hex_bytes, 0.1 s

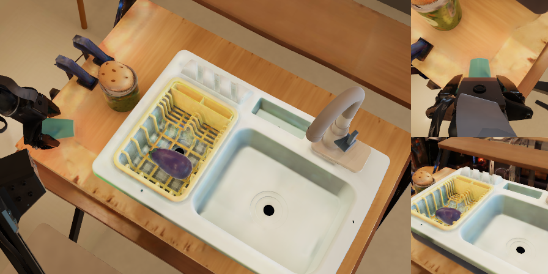R -266 789 375, 40 91 4, 8 1 -100, 50. Camera 790, 0 91 41, 100 0 0

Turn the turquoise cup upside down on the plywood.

8127FD8017F572C80F003
